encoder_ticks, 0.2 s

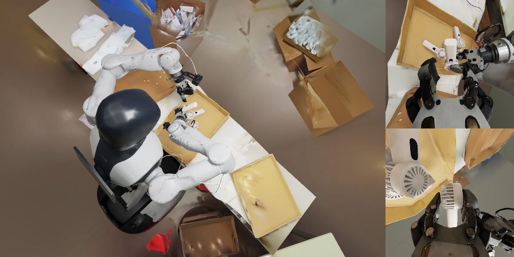R joints 24 -71 -37 -124 -87 -19 45, 369 64 147, 55 53 -65, -3 79 62, 48. L joints 8 -48 -24 -89 -19 -19 -77, 425 74 246, -12 -64 -76, -84 -35 43, 59. Camera 72 -350 1423, 20 21 -96, 73 -68 0
2316,1246,1627,634,1059,1835,2555,48,2140,1507,1780,1039,1832,1834,1168,59

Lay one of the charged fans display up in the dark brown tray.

2315,1245,1627,635,1056,1836,2556,30,2140,1507,1781,1039,1832,1834,1168,59
